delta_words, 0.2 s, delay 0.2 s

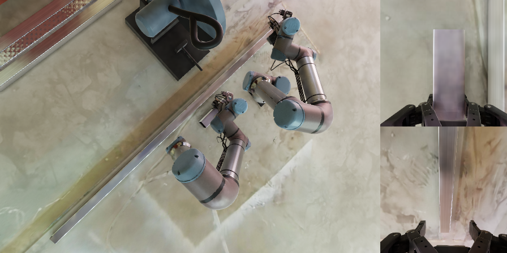R 789 1130 557, 35 88 32, -68 1 73, 80. L 466 1244 95, 0 100 0, -69 0 72, 51. Camera 1287, 23 97 0, 97 -23 0

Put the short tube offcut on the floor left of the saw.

R right 0 open 1 L up 33 tipaway 0 close 40
